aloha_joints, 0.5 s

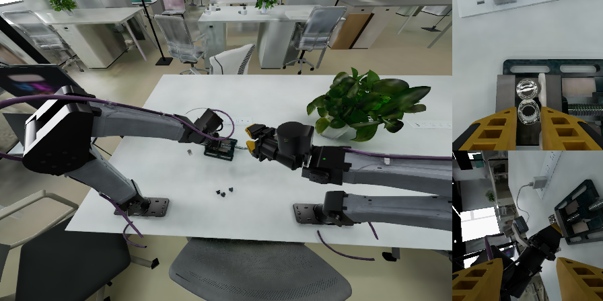R joints 61 65 33 10 20 102, 224 -63 194, 73 59 -35, -32 -17 -93, 46. L joints -47 99 56 -17 -19 -30, 310 93 62, 57 -13 -81, -21 -98 1, 18. Camera -79 2 554, 55 4 -83, 4 -100 -2
[-0.827, 1.726, 0.981, -0.289, -0.338, -0.520, 0.19, 1.062, 1.133, 0.569, 0.177, 0.358, 1.781, 0.49]

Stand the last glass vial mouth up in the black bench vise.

[-0.825, 1.710, 0.998, -0.313, -0.334, -0.514, 0.40, 1.062, 1.133, 0.569, 0.177, 0.358, 1.781, 0.49]
